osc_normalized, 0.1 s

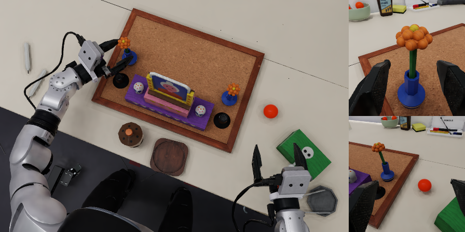R 309 -222 149, 89 40 -21, 41 -91 -1, 81. L 420 204 89, 85 -51 -17, -51 -86 1, 51. Camera 147 -46 849, 21 8 -97, 37 -93 0

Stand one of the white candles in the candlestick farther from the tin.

[0.000, 0.000, 0.000, 0.000, 0.000, 0.000, -1.00, 0.000, 0.000, 0.000, 0.000, 0.000, 0.000, -1.00]
